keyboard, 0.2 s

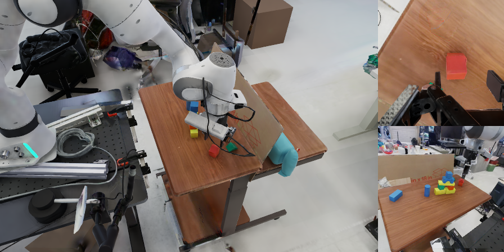R 87 757 630, 0 100 0, -84 0 54, 61. Camera 837, 0 73 68, 100 1 0

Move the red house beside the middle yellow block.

> d1 x1
